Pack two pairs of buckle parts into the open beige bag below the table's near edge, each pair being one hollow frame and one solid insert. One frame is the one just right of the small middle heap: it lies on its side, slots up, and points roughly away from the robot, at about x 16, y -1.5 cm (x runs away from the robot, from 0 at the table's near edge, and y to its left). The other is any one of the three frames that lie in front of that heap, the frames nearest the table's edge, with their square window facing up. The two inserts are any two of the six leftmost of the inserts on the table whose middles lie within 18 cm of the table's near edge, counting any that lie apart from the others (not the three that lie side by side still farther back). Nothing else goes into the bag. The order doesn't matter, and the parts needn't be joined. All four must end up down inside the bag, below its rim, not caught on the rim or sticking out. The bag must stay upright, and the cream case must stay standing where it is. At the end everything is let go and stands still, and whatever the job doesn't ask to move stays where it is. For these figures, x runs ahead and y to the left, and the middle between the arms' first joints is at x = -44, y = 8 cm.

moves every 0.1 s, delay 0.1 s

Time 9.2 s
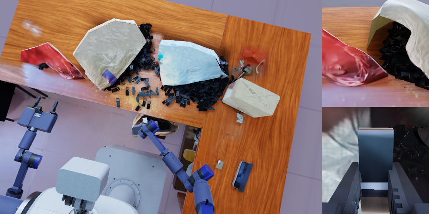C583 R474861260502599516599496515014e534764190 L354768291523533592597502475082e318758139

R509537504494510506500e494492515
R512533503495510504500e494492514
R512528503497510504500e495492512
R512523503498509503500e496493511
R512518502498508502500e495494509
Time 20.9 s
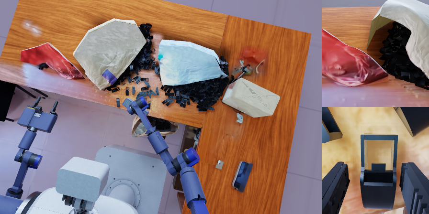C583 R461838287504599514582505443027e514746212 L354768291523533592597502475082e318758139

R500500500500500499489
R500500500500500499489
R500500500500500500489
R500500500500500500490
R500500500500500500494
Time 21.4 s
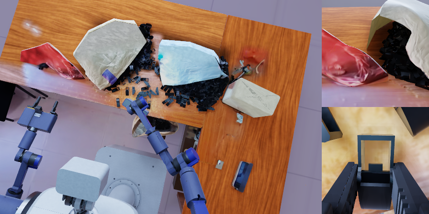C583 R461839286504599514582504443019e514746212 L354768291523533592597502475082e318758139

R500500500500500500494
R501495499500500500494
R503490497500500499504
R502488498
R500487499
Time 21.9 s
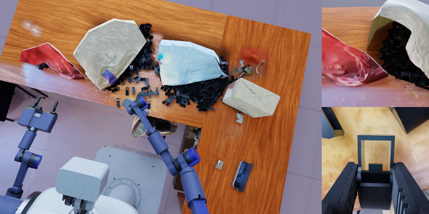C583 R461835286505599514583504444019e515747212 L354768291523533592597502475082e318758139

R500486499
R500486500
R500490500
R500496500
hold
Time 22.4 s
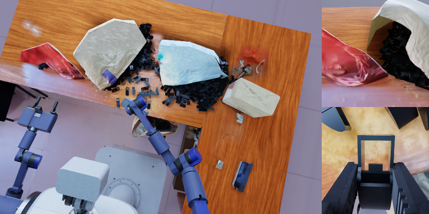C583 R461829285505599514583504444019e517748211 L354768291523533592597502475082e318758139

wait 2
R501501498500499500500e503503497
R504503494501494500500e507510491
R507504488502488499500e513519482
R511505481503484498500e517525474
R514504475503481497500e520529467
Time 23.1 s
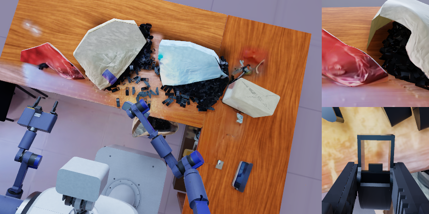C583 R464830281504598518591504459019e522754204 L354768291523533592597502475082e318758139

R518503469504479496500e522530460
R519500467504479496500e523529456
R520499464504480495500e522525455
R519496466504482495500e520521457
R518494469503484495500e517516462
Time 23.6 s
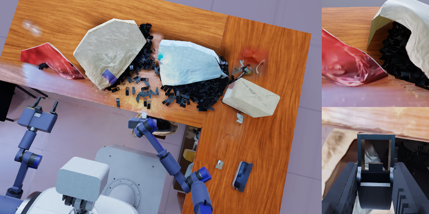C583 R472829266503596526600498494019e531767186 L354768291523533592597502475082e318758139

R513495475503488496500e513511470
R508496485502494498500e508506482
R504499494e503502493
hold
hold
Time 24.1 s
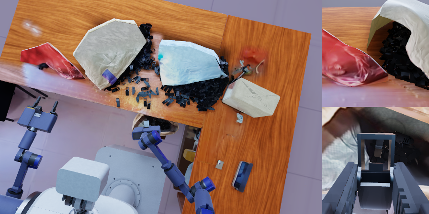C583 R477828257504595530599493508019e536771175 L354768291523533592597502475082e318758139

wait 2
R499503501e500500501
R495511502498499501500e499498505
R492521503496499501500e498497510
R490530504496499501500e497495514
R489537505495499502500e497494517
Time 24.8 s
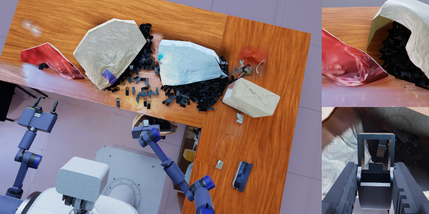C583 R475836258502596526599495510019e536770179 L354768291523533592597502475082e318758139

R491542505494500502500e496492520
R494544504494501502500e495491522
R499545503493502502500e495489523
R505545504494504501500e494488524
R511542505495506501500e495488523
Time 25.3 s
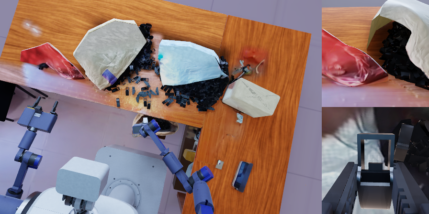C583 R473858260500599515600499508019e534765188 L354768291523533592597502475082e318758139

R516537505495506500500e495488521
R521532505497507499500e495488519
R521526505498507499500e497489516
R521521505498506499500e496491513
R516514504499505499500e497493510
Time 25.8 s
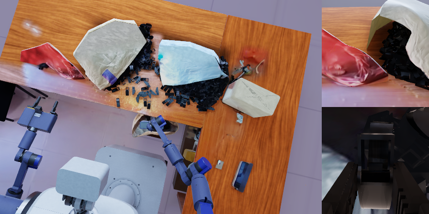C583 R483877262502600508600499496019e531759199 L354768291523533592597502475082e318758139

R510508502e499496506
R503503502e500499502
R501500501
hold
hold
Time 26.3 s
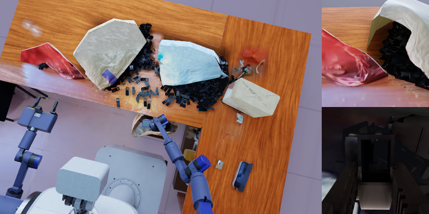C583 R485879264502600508600498493019e530758201 L354768291523533592597502475082e318758139

hold
hold
R500500500500500500516
R500501500500500500516
R500500499500500500508
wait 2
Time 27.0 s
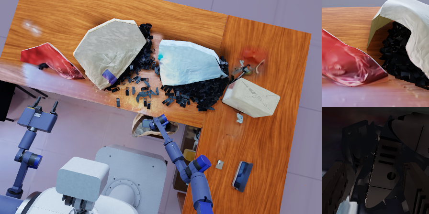C583 R486879263502600508600498493034e530758201 L354768291523533592597502475082e318758139

hold
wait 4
R498499500e500501499
R492495498500498501500e500503496
R485489496501496501500e502506492
R481482496501495501500e503508488
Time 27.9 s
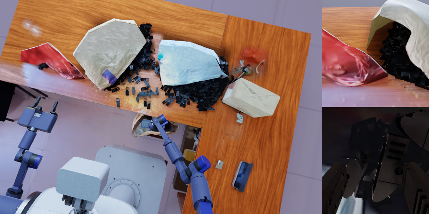C583 R482877263501600509600499496034e531759199 L354768291523533592597502475082e318758139

R479476495502493501500e503510485
R479471495503493501500e505511482
R481466495504494500500e504512480
R487461495505494500500e504512478
R492458496505495499500e505512477
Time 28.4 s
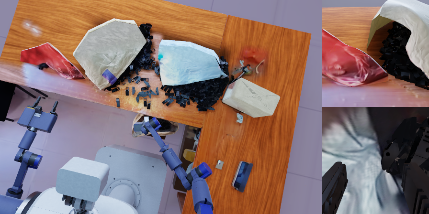C583 R471859260499599515600500508034e533765189 L354768291523533592597502475082e318758139

R498457496506497498500e503511477
R503457496506498499500e504510477
R507460495505499499500e505509479
R509464495505501498500e503507482
R510470496505501498500e502505485
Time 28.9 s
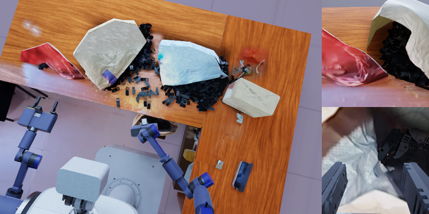C583 R473838258501597525599497511034e535770179 L354768291523533592597502475082e318758139

R509478497503501499500e502504488
R505487497502501499500e501502493
R502495499e501501498
hold
hold
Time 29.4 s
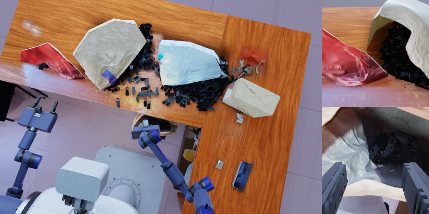C583 R476830257503596529599494509034e534771176 L354768291523533592597502475082e318758139

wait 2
R495501504500499501500e497499503
R481502517502499502500e489496512
R464503532505499504500e478492522
R449501542507498505500e470488529
R440499545508498506500e465483533
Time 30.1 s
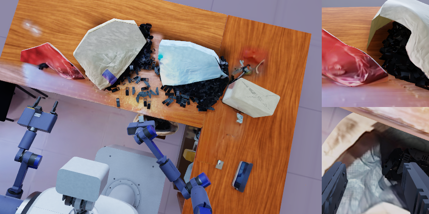C583 R462832269498594535599498511034e527767183 L354768291523533592597502475082e318758139

R435495545509497506500e463479533
R437492540509496506500e463477531
R444489533508496505500e468478526
R457490524506496503500e474481520
R474493513504497502500e485488511
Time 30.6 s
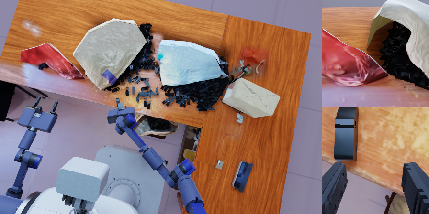C583 R432828288486587548598506518034e511758196 L354768291523533592597502475082e318758139

R490497505e494496504
hold
hold
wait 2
R499506505e495496503
R497520515500501500500e485488509
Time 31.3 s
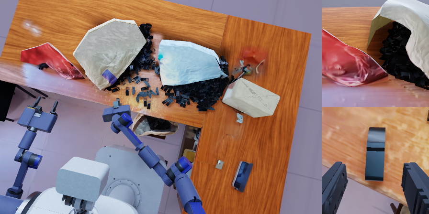C583 R430829290485586549598506518034e507755199 L354768291523533592597502475082e318758139

R496529517e478483512
R496523510e482486509
R497509503e491493504
hold
hold
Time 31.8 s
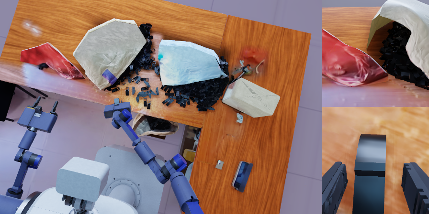C583 R428838295486586549598506518034e501750203 L354768291523533592597502475082e318758139

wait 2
R500500500499501500494
R500500500499501500494
R500500500500500500489
R500500500500500500489
R500501500500500500489
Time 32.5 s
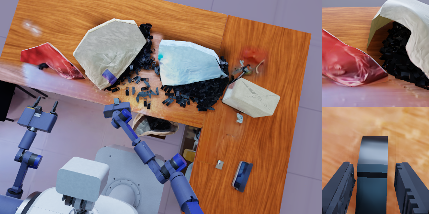C583 R428838295486586549598507517021e501750203 L354768291523533592597502475082e318758139

R500500500500500500489
R500500500500500500491
R500500500500500500492
R500500500500500500495
R500500500500500500495
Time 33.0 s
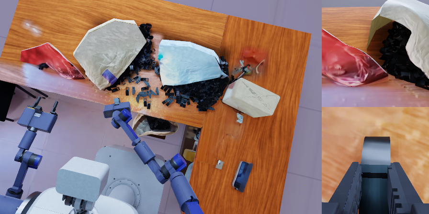C583 R428837295486586549598507517014e501750203 L354768291523533592597502475082e318758139

R501495499500500500504
R502491497
R502488498
R501487499
R500487499
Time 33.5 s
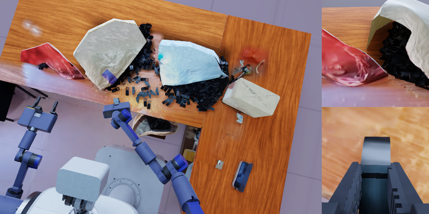C583 R428833295486586549598507517014e503751202 L354768291523533592597502475082e318758139

R500487499
R500489499
R500495499
hold
hold
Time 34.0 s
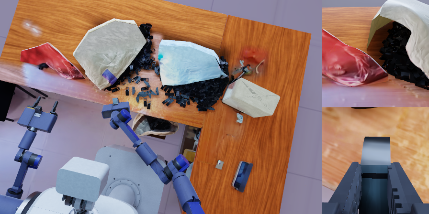C583 R428828294486586549598507517014e505753201 L354768291523533592597502475082e318758139

hold
R502499499499501500500e500501499
R509499495498502500500e502506493
R519499489496504500500e506514485
R532500484495507499500e508519477
R544500481494510498500e510522471
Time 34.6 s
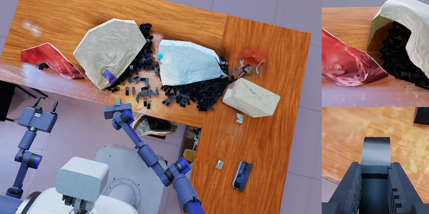C583 R436827290489588545599507510014e507758195 L354768291523533592597502475082e318758139

R557501476493512497500e511523466
R567501471493513497500e513524461
R574502466492513496500e513522459
R576502463492513495500e512518460
R572501461493513494500e511515463
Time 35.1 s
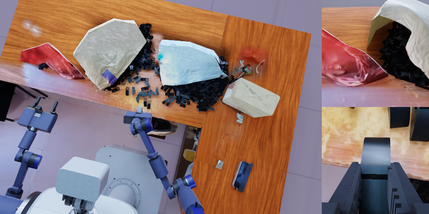C583 R473827274505594533599500486014e513769177 L354768291523533592597502475082e318758139

R562499463494511494500e509511468
R547498470495509496500e507508476
R527499482497505498500e504504486
R510500493e501501494
R502501498
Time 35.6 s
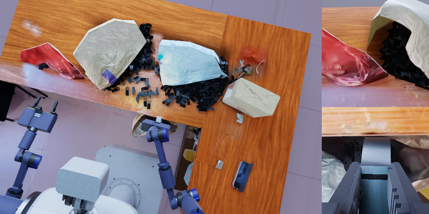C583 R493827262515596525596492474014e516773165 L354768291523533592597502475082e318758139

hold
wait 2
R496502502e500499502
R485507505500497502500e502499508
R471514507499493504500e506498513
R461521507499491504500e509496520
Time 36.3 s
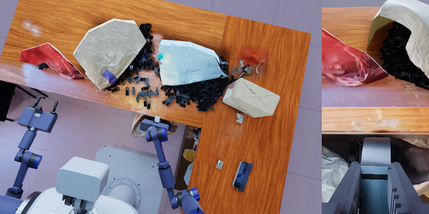C583 R487830263511596525598494479014e518772168 L354768291523533592597502475082e318758139

R457527505498490504500e511494525
R459533500496490504500e513492529
R466538496495491503500e515490532
R479543493495492502500e516488533
R496545493494495500500e517486532
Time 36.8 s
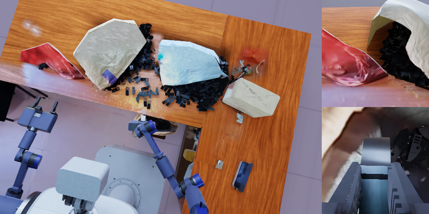C583 R468847262501598519600500495014e523768181 L354768291523533592597502475082e318758139

R513546493494499498500e516484533
R528542498495502496500e516483531
R539536502496503495500e514483528
R544528507498505495500e513484524
R543521508499506495500e510486520
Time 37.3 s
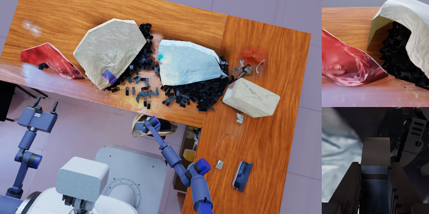C583 R482871261507599509600494493014e532760198 L354768291523533592597502475082e318758139

R535514508499505496500e507489515
R521507506500503498500e504493508
R508502503e502498503
hold
hold
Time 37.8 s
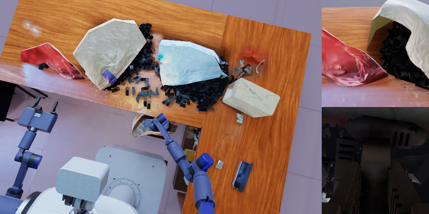C583 R492875263512599508599489488014e535756203 L354768291523533592597502475082e318758139

hold
hold
R500500500500500500514
R500500500500500500513
R500500500500500500505
hold
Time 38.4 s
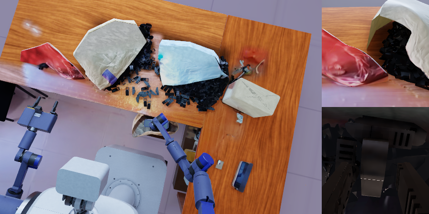C583 R492875263512599508599489488027e535756203 L354768291523533592597502475082e318758139

hold
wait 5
R496499498500499500500e498501499
R483495496500497502500e496505494
R468488494500496504500e493509488
R458480492501495505500e490513482
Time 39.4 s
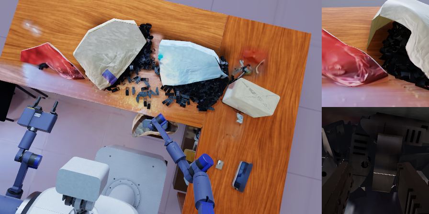C583 R486873262509599509599492491027e533759199 L354768291523533592597502475082e318758139

R455472493502494505500e488516477
R459465497504495505500e485517473
R467459502505498504500e484517470
R482456505506501503500e483516467
R499454508506504501500e484515466
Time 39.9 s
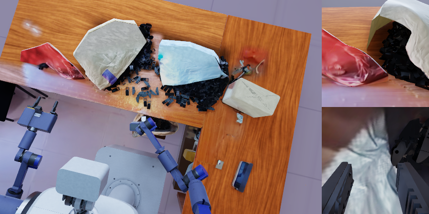C583 R467852262500598518600501498027e526766186 L354768291523533592597502475082e318758139

R516456507506507499500e484513466
R530460504505509498500e485511466
R541464500504510496500e486509469
R544471495502510495500e488507472
R542478492501510495500e490504478
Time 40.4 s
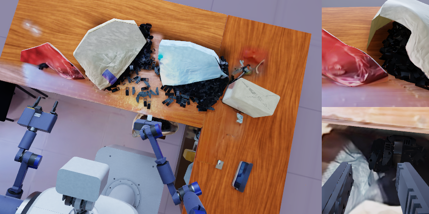C583 R484831264510596525598495482027e518772170 L354768291523533592597502475082e318758139

R533484492501508497500e493503483
R520492494500504498500e496502490
R507498497e498500496
hold
hold
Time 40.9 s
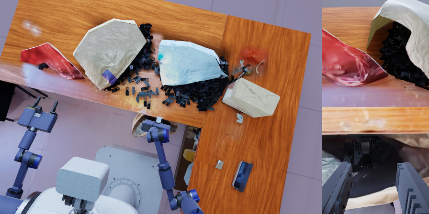C583 R494827261515596525596492474027e516773165 L354768291523533592597502475082e318758139

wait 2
R497500504500499500500e501500503
R488501513501495502500e505498512
R478503524502490503500e510496523
R472505532502486503500e514493534
R469506538501484504500e517488543
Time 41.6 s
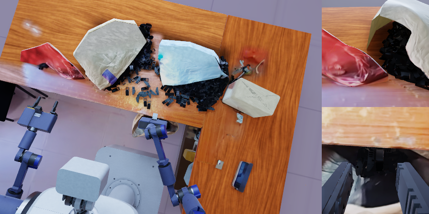C583 R486828269509596528599496485027e519771172 L354768291523533592597502475082e318758139

R472506541501484504500e520483549
R479505543501484503500e522478552
R490504543500486502500e522473553
R502502544500490501500e522468551
R513500544501493500500e522466547
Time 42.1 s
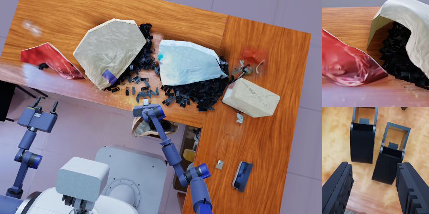C583 R475831293494596529599502515027e530759199 L354768291523533592597502475082e318758139

R522496544501496500500e520465542
R528493541e517466535
R529491537502500499500e514470528
R525491529e511477519
R516493517e506486511
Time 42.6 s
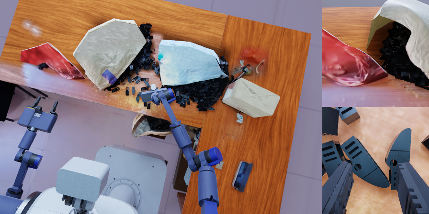C583 R486829311493595530598501519027e538744216 L354768291523533592597502475082e318758139

R506497506e502495504
hold
hold
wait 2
R500503502e497500501
R499511507501501500500e489497503
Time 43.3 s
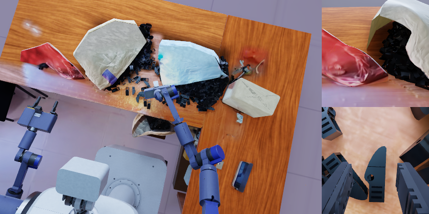C583 R490828315494595531598500519027e538740219 L354768291523533592597502475082e318758139

R500519510501502500500e482495505
R497522508e477493506
R496521504e478493506
R496514501499501500500e485495504
R498505500e493498502
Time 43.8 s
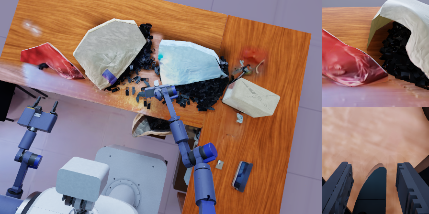C583 R489838318494595531599500517027e531738221 L354768291523533592597502475082e318758139

hold
hold
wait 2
R500500500500500500494
R500500500500500500494
R500500500500500500489
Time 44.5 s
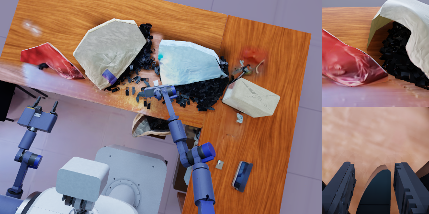C583 R489839318495595531599500516023e529738222 L354768291523533592597502475082e318758139

R500500500500500500489
R500500500500500500491
R500500500500500500492
R500500500500500500492
R500500500500500500495
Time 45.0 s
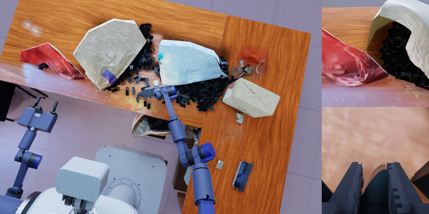C583 R489839318495595531599500516014e529738221 L354768291523533592597502475082e318758139

R500500500500500500504
R501495498
R502490497
R502488498
R501487499
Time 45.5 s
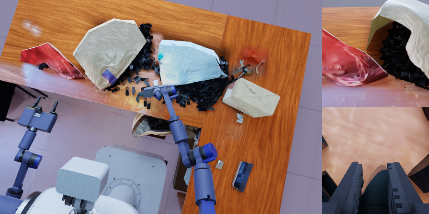C583 R489835317495595531599500517014e532739221 L354768291523533592597502475082e318758139

R500487500
R501487500
R501486500
R501486500
R500492500
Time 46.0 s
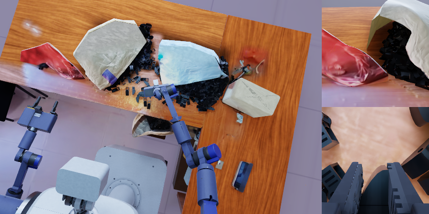C583 R489828317494595531599500517014e536739220 L354768291523533592597502475082e318758139

R500492500
R500488500
R500486500
R500486499
R500486500
